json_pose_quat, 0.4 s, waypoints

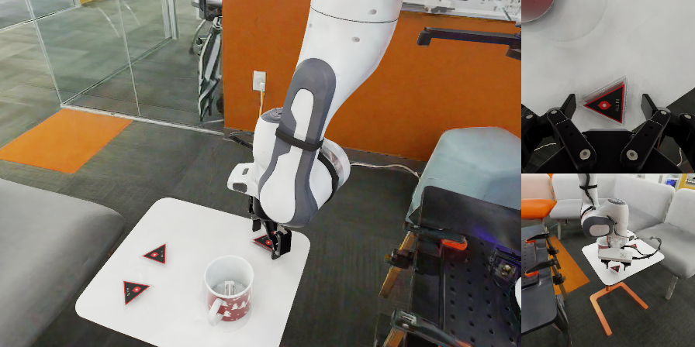R 485 -92 10, 1 -1 -100, 80 -61 2, 88. Camera 312 412 632, 29 -73 -61, -91 -40 5
{"arm": {"position": [0.485, -0.092, 0.010], "rotation": [0.009, 0.896, 0.444, 0.004], "gripper": 0.088}}

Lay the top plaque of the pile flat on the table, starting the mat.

{"arm": {"position": [0.476, -0.090, 0.021], "rotation": [-0.001, 0.898, 0.441, 0.000]}}
